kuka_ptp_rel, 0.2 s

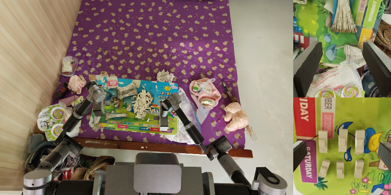R joints 133 -96 -126 -77 22 115 -51, 414 -72 34, -1 0 -100, 100 2 -1, 67. L joints -117 -82 128 -113 -28 127 34, 457 286 141, 0 -1 -100, -100 -9 0, 36. Camera 20 29 1293, 41 0 -91, 2 -100 1

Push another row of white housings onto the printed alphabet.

R: PTP_REL {A1 -0.41, A2 0.08, A3 -0.32, A4 0.47, A5 -0.12, A6 -0.89, A7 -0.02}
R: GRIP(65.2)
L: GRIP(35.9)
